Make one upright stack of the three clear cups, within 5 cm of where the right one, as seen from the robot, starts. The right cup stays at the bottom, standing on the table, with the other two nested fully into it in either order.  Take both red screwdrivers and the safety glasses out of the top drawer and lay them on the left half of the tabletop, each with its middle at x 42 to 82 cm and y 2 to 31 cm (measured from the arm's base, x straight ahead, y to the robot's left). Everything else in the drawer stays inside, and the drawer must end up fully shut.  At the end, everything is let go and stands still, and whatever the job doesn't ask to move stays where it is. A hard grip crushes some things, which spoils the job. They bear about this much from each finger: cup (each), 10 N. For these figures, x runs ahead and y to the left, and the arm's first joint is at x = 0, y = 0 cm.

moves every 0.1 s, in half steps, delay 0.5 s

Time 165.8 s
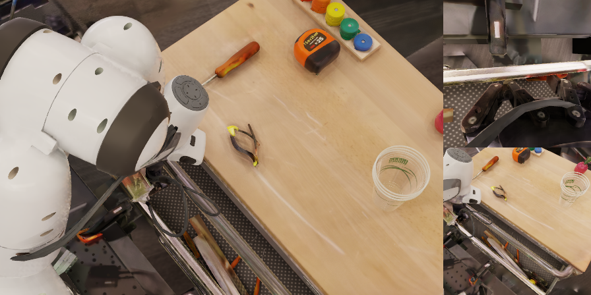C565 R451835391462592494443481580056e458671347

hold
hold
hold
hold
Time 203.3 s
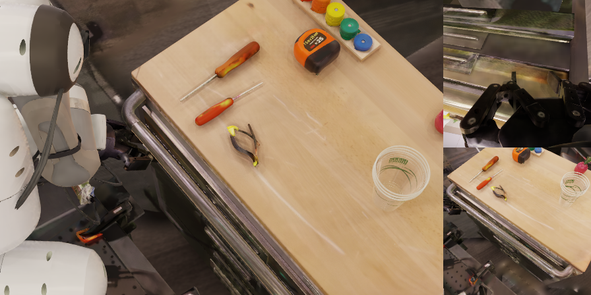C565 R462833407569569521448527581068e429676364

R479488471494498503500
R485488474494498503500
R488490480494500503500
R491492481
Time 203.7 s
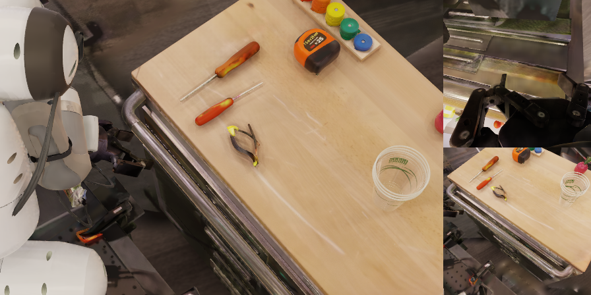C565 R458831405568570520448528581088e428674362

R491496483
R491498483
R493498483494498501500
R494498487
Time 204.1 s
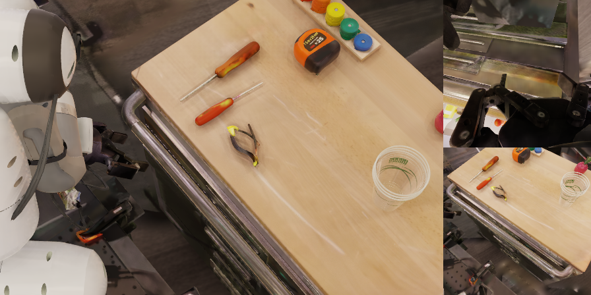C565 R457830404568570521447527580088e428672360

R497496492
R497498496
hold
hold
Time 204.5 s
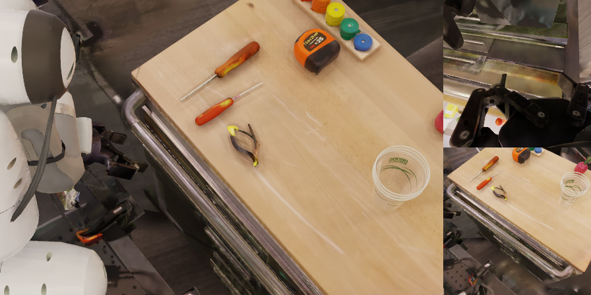C565 R456830403568571520447528580088e428672359

hold
hold
hold
hold
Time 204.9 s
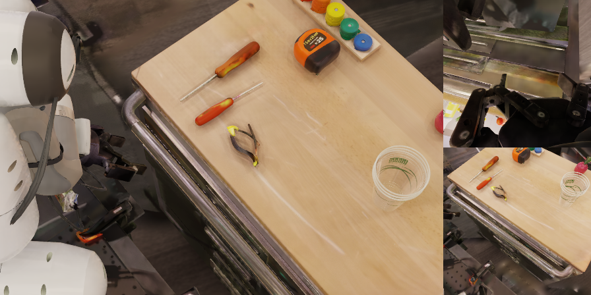C565 R456829402568571519447529579088e429671359

hold
hold
hold
hold
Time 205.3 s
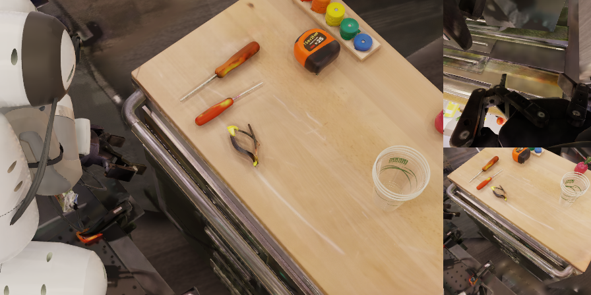C565 R456829401568571519447529579088e429671358

hold
hold
hold
hold
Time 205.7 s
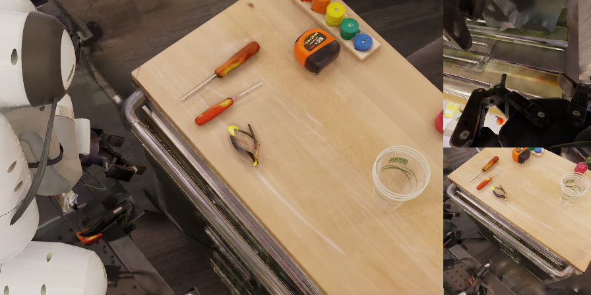C565 R456829401568571519447529579088e429671358

done
